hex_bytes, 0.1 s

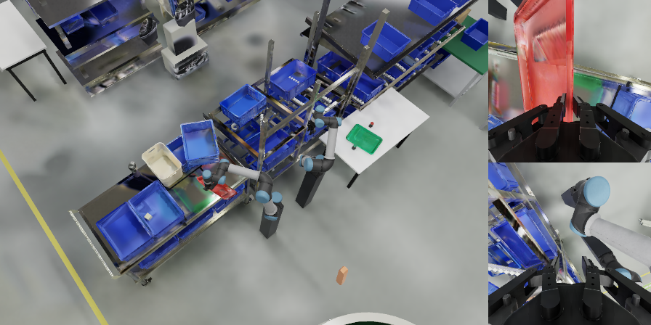R 626 2756 1721, -17 97 -19, 25 -15 -96, 38. L -282 2936 1239, 0 100 0, -59 0 -81, 10. Camera 3835, 1 89 45, 100 -1 0

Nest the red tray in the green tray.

72590A80477A7957D08C8800800800800800800FF5
